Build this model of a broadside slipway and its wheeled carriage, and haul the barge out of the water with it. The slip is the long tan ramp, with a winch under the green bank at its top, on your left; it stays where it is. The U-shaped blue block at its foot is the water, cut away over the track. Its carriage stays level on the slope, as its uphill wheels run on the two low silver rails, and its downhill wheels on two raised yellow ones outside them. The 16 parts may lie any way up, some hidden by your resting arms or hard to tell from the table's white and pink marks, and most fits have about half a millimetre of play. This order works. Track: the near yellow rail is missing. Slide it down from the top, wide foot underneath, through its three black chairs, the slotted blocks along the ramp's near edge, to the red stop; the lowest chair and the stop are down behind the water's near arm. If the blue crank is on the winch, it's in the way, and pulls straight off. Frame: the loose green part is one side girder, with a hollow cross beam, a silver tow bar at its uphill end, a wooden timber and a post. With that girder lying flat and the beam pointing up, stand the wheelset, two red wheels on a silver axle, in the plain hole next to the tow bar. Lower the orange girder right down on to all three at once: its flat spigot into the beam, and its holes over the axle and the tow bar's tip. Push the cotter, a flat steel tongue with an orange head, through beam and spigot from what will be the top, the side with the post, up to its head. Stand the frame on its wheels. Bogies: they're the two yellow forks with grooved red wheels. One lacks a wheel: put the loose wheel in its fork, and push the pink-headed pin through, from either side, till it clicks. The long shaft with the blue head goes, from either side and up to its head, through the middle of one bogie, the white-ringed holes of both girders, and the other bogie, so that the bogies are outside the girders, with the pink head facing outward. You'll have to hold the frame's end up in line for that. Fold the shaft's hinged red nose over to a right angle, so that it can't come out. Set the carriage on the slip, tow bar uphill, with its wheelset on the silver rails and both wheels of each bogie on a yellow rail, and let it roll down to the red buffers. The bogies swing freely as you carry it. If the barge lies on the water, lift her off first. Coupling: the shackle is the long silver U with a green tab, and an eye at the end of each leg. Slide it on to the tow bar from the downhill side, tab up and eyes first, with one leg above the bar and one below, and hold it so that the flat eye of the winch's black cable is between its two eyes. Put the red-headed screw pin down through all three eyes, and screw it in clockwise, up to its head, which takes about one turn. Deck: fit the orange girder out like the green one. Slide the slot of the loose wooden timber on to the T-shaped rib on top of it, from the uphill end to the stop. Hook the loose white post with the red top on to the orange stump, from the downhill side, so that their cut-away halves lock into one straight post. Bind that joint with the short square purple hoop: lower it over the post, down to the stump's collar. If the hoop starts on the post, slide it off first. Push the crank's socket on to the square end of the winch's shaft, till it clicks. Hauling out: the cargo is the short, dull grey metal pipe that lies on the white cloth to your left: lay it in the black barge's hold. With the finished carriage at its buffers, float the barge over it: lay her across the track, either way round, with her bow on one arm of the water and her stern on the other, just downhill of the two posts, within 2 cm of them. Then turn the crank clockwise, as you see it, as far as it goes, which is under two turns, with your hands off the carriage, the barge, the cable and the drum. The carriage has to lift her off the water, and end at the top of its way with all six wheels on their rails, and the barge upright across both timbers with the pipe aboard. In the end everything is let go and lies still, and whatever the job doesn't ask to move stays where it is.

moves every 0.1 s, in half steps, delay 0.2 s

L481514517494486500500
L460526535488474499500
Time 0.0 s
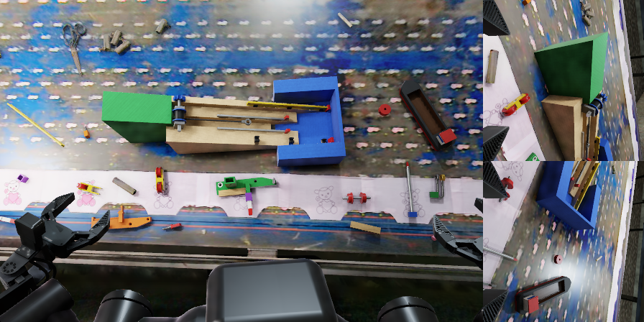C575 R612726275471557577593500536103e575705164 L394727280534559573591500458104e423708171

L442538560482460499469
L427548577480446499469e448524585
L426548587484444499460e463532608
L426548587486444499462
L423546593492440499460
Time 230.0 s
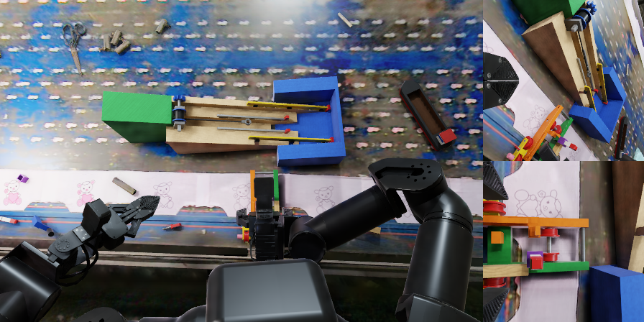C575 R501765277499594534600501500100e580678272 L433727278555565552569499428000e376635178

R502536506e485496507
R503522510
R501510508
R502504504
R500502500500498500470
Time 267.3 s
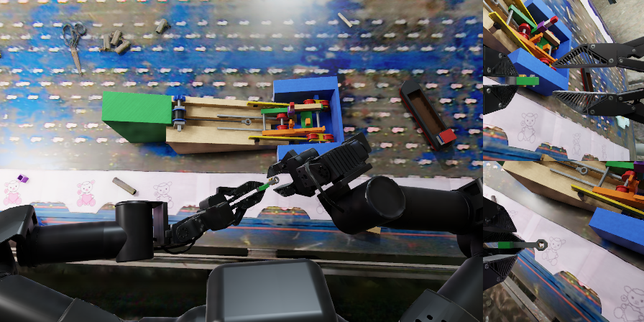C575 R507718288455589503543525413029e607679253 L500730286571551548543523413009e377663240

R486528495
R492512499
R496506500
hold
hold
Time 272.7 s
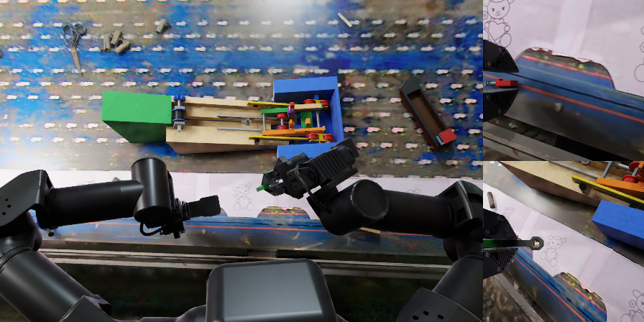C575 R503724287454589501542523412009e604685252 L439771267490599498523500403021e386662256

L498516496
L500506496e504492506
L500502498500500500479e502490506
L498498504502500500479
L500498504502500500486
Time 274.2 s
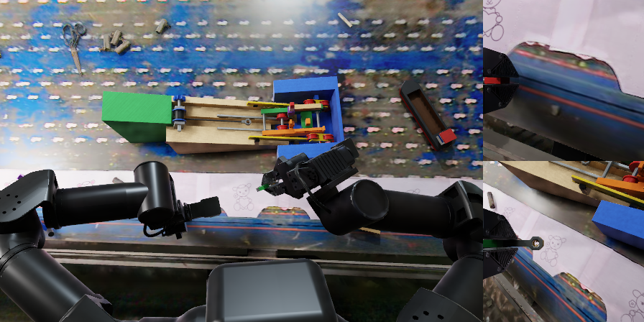C575 R503725287453588502542524413009e604685252 L438774265490599497524499403008e387663256

R502526500 L499486510
R504526500 L498498502e503482508
R506526498 Le503480510
R504526498e501518482 L498498506
R504526500e499518482 L500498506
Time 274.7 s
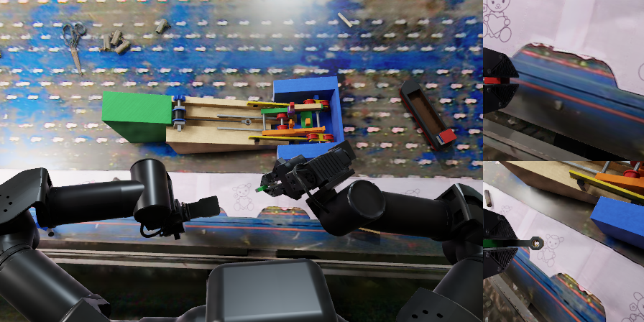C575 R503730287453588501542524413009e604687250 L438769265490599497524500403008e386660256

R500518496
R500506500
hold
hold
R503494512508486499492 L515484521501502490494
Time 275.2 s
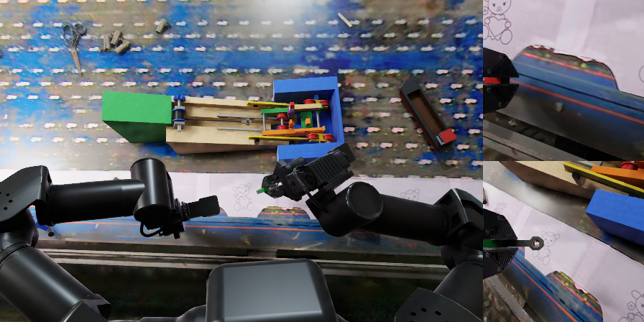C575 R503733287454589501542523412009e604688249 L438769266490599498524500403008e385657256

R504488522514472495492 L529468540501504478494
R513488543521458489492 L545444573504506464494
R514486555527446488492 L556428590503506454494
R518490563529444486492 L557418604507506452494
R518492563527442486492 L553420606509504453494
R514494563525442486492 L555422604507504452494
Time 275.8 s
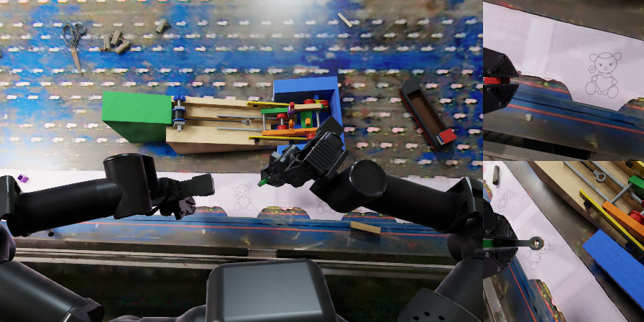C575 R504731296460591500575534443009e604682254 L453756283524597498516494401008e379651249

R514492563525442488492 L555424606507504452494
R512496563523440488492 L555424608509504453494e502520502
R512498565521440487492 L555426604509504453494e511530515
R510498565521440487492 L560430596509506451494
R510498565519438487492e436442560 L562434594507506452494
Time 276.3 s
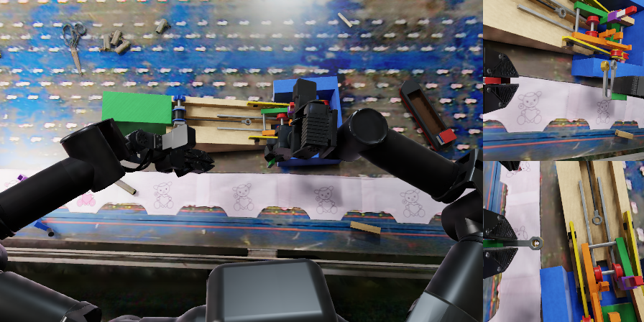C575 R507731309470595500595530500009e596673266 L469734309564577502508496400008e378652246

R508502563517438489492e422442559 L547450573506502464494
R512502565517438487492 L537466553504502474494
R510506561515438487492 L518486523501502488494
R504504556513438489492 L505498508
R496506552509438491492
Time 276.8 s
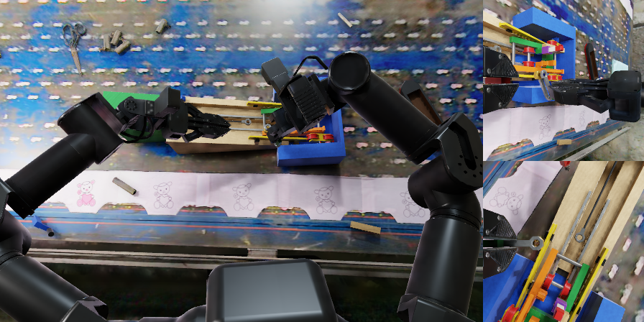C575 R511734324481598501581515557009e578662278 L479722325583555503504499400008e383657253

R512512561513424485492e454392521
R519520567513410481492e455394515
R525524574514396477492e453404513
R534526564510392475492e457426509
R539530549506392472492e462448505
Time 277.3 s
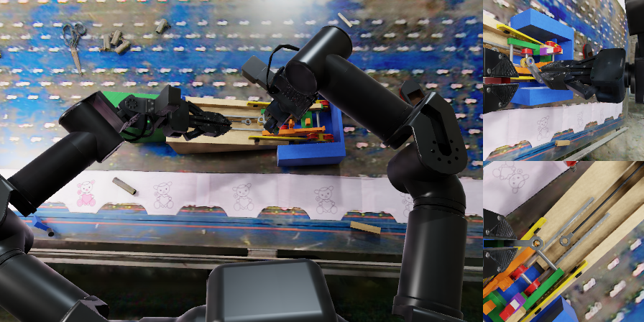C575 R507738334482598502559509580009e567653282 L479722325583555503504500400008e384657254

R542532529502402470492e472468504
R539532513500422472492e480488503
R526530504499454484492
R510522507500472494492
R506512504500486496492
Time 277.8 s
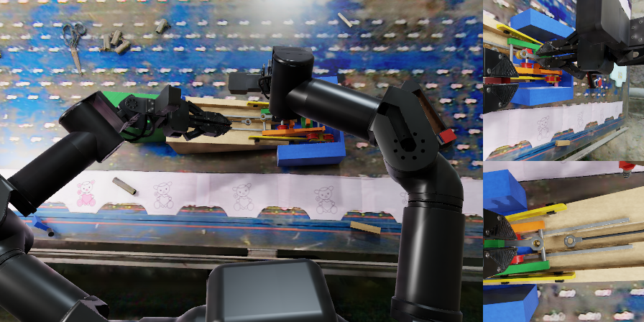C575 R511745341496600499502501600009e561647283 L479722325583555503504500400008e384657254

R502506500
hold
hold
hold
hold
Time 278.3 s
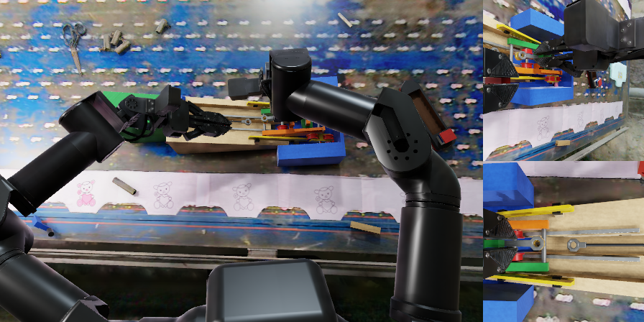C575 R512747342498600500496500600009e561647283 L479722325583555503504500400008e384657254

R508506501
R514510503500500498492
R520514505500500496492
R520514505500502496492
R516514503500502496492
R510510503
R506512500e504524498
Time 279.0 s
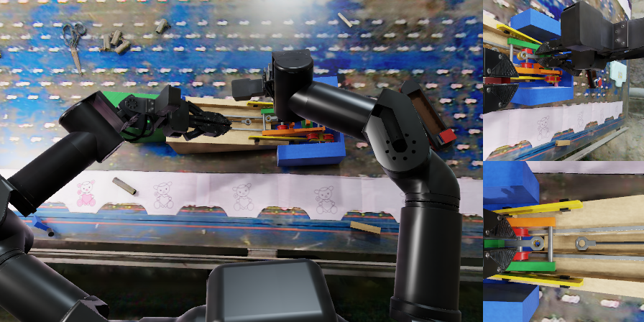C575 R515749342501600500496500600009e561649283 L479722325583555503504500400008e384657254

R502516500e504528498
R498524494
R502522498
R502520502
R500514502
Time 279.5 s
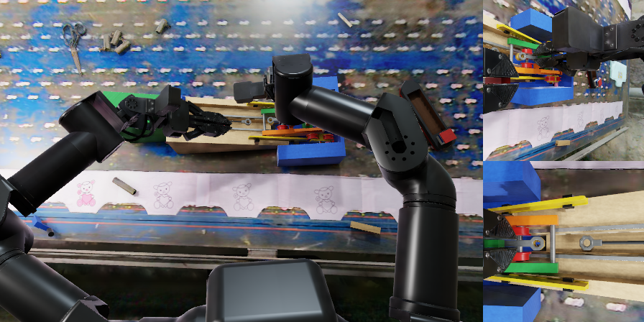C575 R517753343501600500496500600009e561653283 L479722325583555503504500400008e384657254

R500506500
hold
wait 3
R496498502500500498492
R492498501500498496492
R492498501
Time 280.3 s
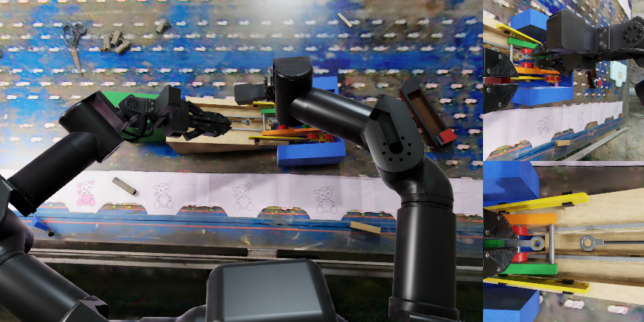C575 R516755343501600500496500600009e560654283 L479722325583555503504500400008e384657254

hold
hold
hold
R498498500
R494500500
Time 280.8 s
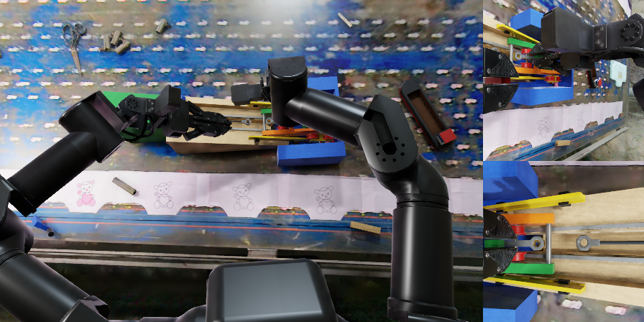C575 R515755343503600500495500600009e558654283 L479722325583555503504500400008e384657254

R492500499
R494500500
R494500500
R492502499
R492502497e498518498
R490502497e500520498
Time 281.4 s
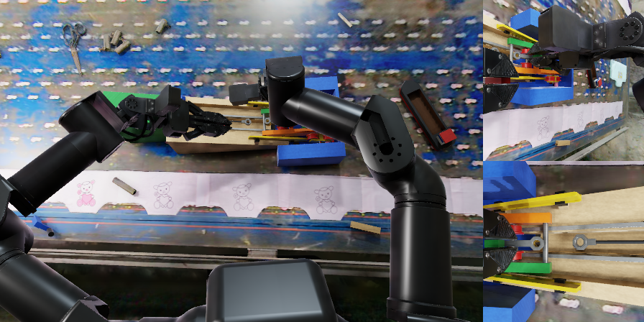C575 R514755343503600500495500600009e557655283 L479722325583555503504500400008e384657254

R486506493
R490504497
R490502497
R490502497
R492502497
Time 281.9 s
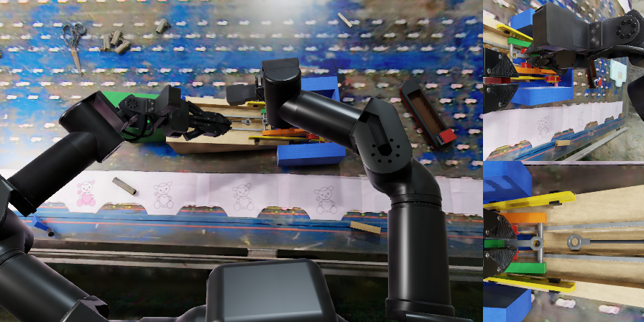C575 R512755343503600500495500600009e556657282 L479722325583555503504500400008e384657254

R492500497
R494500498
R496500498e500512498
Re502512498
R496504496
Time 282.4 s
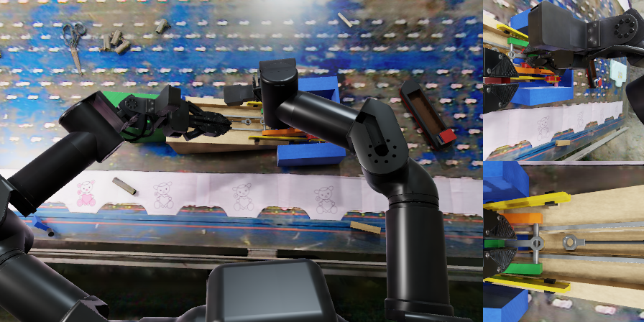C575 R511755343504600501495500600009e556658282 L479722325583555503504500400008e384657254

hold
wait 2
R494504498499502516492
R490508497498502530492
R496508500498502536492
R492508497498502536492
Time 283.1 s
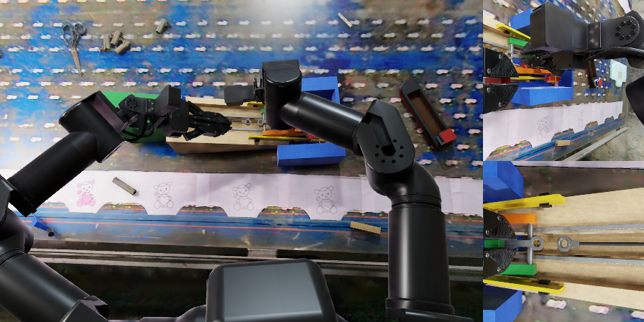C575 R509756342493600500496500600009e561660281 L479722325583555503504500400008e384657254

R490506497498502536492
R490506497498502536492
R492504497498502528492
R494502498499502520492e525528486
R494500500499500510492e511520491
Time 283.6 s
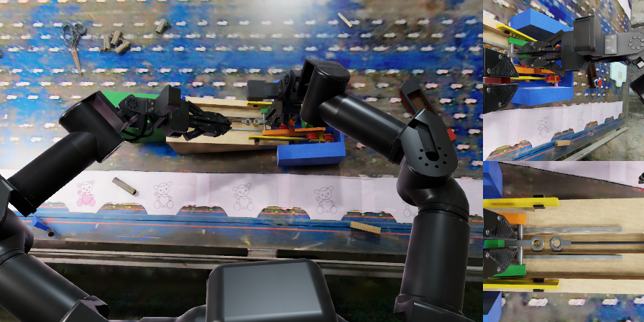C575 R506758342464593498496501600009e574666278 L479722325583555503504500400008e384657254

hold
hold
hold
hold
hold
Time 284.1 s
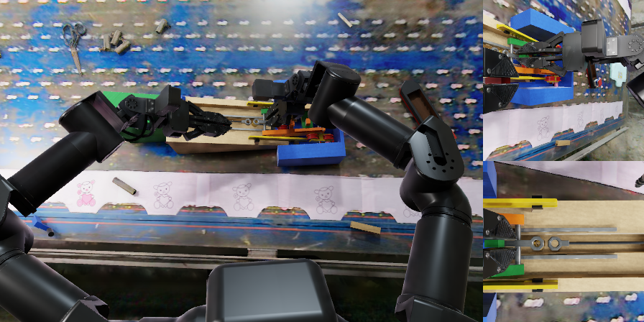C575 R506758342460592498496501600009e577669277 L479722325583555503504500400008e384657254

R498500502500500504492
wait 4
R498500500
R496498500
R492498499
R490496499
R486496499
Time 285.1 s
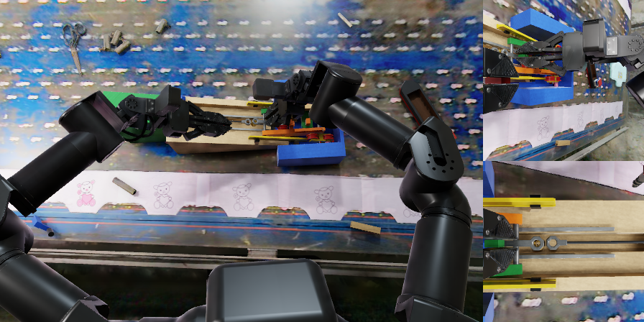C575 R505757342459591498496501600009e577669277 L479722325583555503504500400008e384657254

R488496501
R488494501
R490494501
R488494501
R486494501
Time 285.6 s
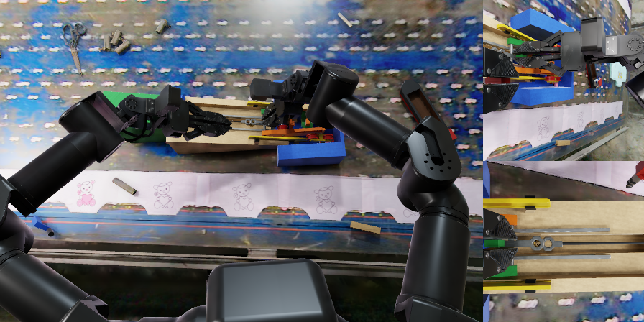C575 R503757342458591497496501600009e576669277 L479722325583555503504500400008e384657254

R486494501
R488494501
R488494501
R486494501
R490494503
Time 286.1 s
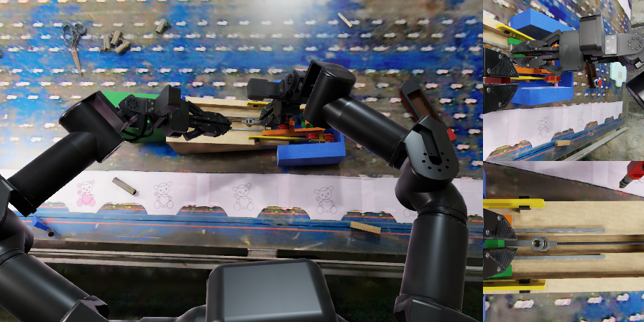C575 R501757342458591497496501600009e575669277 L479722325583555503504500400008e384657254

R494496502
R496498502
R496498502
R498498504
R498498502
R496498502
R496498502
R498498502
R496498502
R496498502
R496498502
R498498502
R498498502
hold
R498498502
R498498502
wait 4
L515512513
L530522526
